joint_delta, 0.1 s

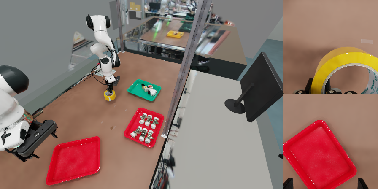R joints -1 -4 0 -101 0 99 -5, 548 -531 426, 3 1 -100, 7 -100 -1, 89. L joints -26 12 -21 -132 5 141 -65, 355 146 110, -1 1 -100, 25 -97 -1, 21. Camera 1007 -563 968, -29 65 -70, 91 42 2

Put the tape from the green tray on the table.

L467501484510507497447479
